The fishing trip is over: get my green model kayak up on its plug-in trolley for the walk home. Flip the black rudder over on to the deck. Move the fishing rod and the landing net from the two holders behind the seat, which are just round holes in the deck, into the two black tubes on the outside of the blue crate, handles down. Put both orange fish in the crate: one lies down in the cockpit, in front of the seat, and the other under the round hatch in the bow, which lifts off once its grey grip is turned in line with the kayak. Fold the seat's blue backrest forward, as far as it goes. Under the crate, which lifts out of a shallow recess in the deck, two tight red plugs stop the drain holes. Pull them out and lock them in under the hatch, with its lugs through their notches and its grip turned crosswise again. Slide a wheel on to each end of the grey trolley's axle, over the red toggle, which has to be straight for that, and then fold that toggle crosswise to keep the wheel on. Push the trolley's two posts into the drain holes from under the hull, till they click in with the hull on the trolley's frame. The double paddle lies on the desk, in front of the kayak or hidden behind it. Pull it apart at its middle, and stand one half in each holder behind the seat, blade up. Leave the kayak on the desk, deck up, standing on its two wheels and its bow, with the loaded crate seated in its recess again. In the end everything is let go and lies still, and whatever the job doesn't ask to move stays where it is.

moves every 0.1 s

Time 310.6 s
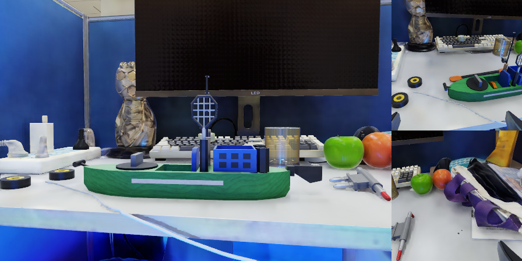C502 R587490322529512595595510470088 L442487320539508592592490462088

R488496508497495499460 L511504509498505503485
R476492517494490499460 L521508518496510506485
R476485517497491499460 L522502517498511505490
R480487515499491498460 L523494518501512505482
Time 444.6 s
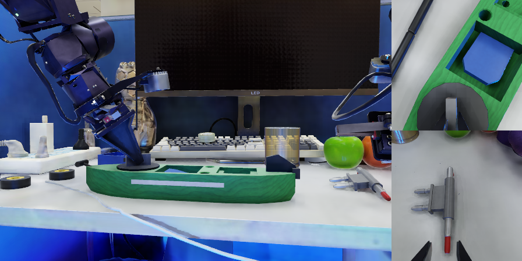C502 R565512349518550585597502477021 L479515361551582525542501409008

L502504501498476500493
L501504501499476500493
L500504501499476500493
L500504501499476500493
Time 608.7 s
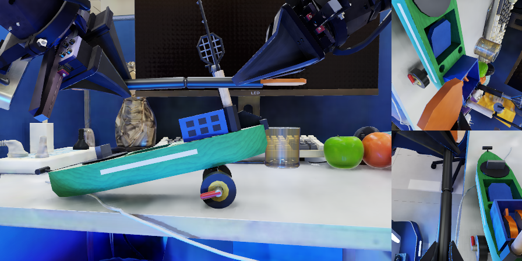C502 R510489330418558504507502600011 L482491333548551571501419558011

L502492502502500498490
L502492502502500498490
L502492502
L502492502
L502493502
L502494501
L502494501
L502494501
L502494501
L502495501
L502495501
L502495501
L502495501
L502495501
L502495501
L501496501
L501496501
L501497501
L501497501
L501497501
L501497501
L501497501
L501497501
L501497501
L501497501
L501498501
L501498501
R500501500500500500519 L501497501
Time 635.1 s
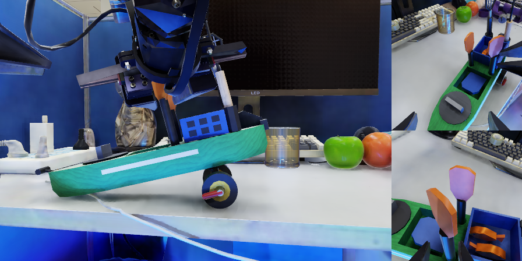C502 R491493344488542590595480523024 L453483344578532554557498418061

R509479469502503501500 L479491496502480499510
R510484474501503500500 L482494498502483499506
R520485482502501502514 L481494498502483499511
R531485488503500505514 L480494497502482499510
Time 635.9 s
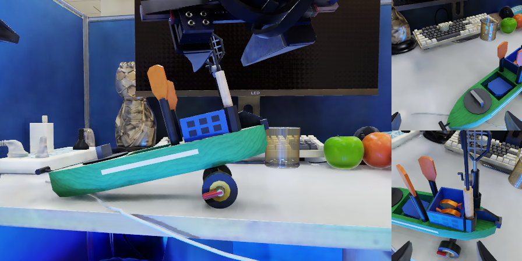C502 R508483332480540590596490526054 L442478339555527579582499443087

R533486498503496507518 L486498499501488500500
R533486497503496506517 L491501502500493500500
R531487498503496506510 L494503503500496500500
R520491499502497503500 L495501503500497501500
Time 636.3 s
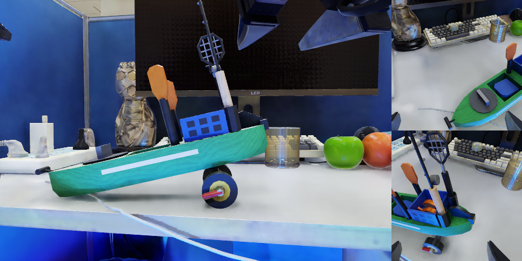C502 R520479330473536589595497530071 L440477338550527582586498448087

R515494499501497502517 L496500503501497501500
R515494499501498502517 L496500503501497501500
R516494499502498503510 L495499503501497501500
R513494500502498502500 L495499503501497501500
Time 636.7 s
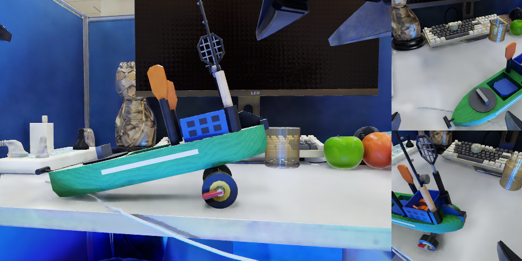C502 R527478329469534588594501533088 L441478338550527582585498448087

R511495500 L495499503501497501500
R509495501501499501500 L495499504501497501500
R508496501 L495499504501497501500
R507496501 L495499503501497501500
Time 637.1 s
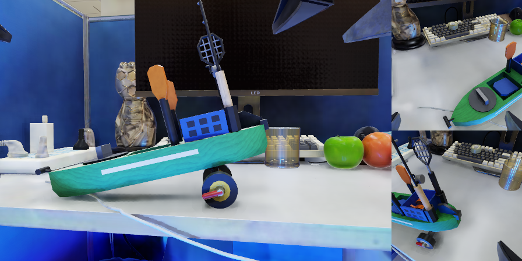C502 R530477328466534588594503535088 L441478338550527582585498448087

R507496501502500501500 L495498503501497501500
R507496501 L495498503501497501500
R504496501 L495498504501497501500
R502496502 L495498504502497501500
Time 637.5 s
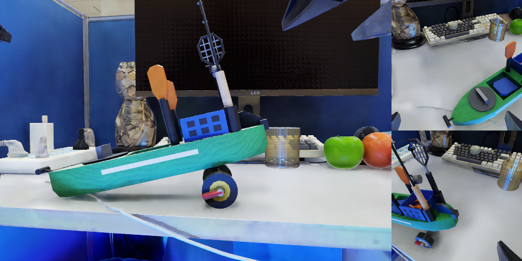C502 R532476328466533588594504535088 L441478338550527582585498448087

R501498502 L495498504502497501500
R501497502 L495498504502497501500
R500497503 L495498503501497501500
R500496503 L495499503501497501500
R500496503 L496499503
R501495503 L497499503
R501495502 L497499503
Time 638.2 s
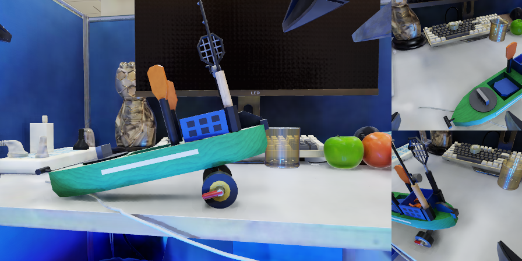C502 R532477328466533588594504535088 L440478338550527582586498448087

R500495502 L496498502
R500496503 L496498502
R501496503 L497498502
R501496503 L497499503
R501496503 L496499503
R501496503 L496499502
R501496503 L497498502
R500496503 L497498502
R500496503 L496499503
R500495502 L496498503
R501495502 L497498502
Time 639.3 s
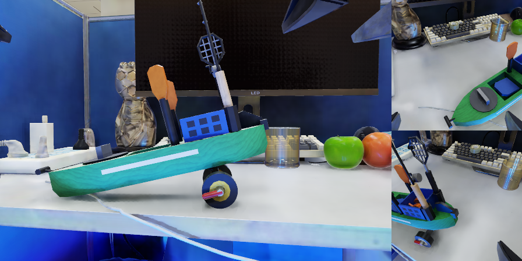C502 R532477328466533588594504535088 L440478338550527582586498449087

R501495502 L497498502
R501496502 L497498502
R501496502 L496499502
R501496502 L496499502
R501496502 L497499502
R501496502 L497499503
R501496502 L497499503
R501496502 L496499502
R500497502 L496498502
R500498501 L497498502
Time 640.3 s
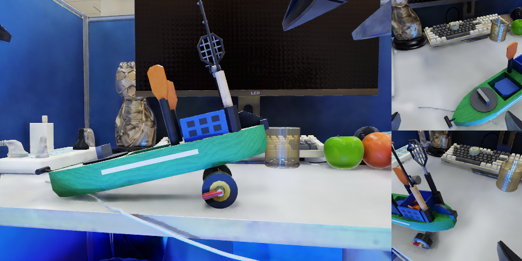C502 R532476328466532588594503535088 L440478338550527582586498449087

R500498501 L497499502
R500498500 L497499503
L496499503
L496498502
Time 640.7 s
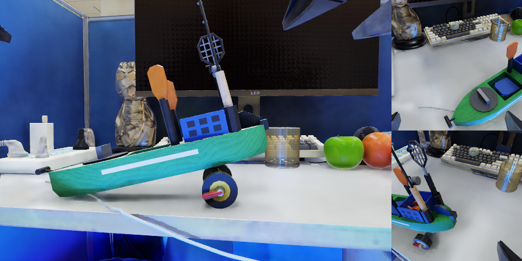C502 R532476328466532588594503535088 L440478338550527582586498449087

done
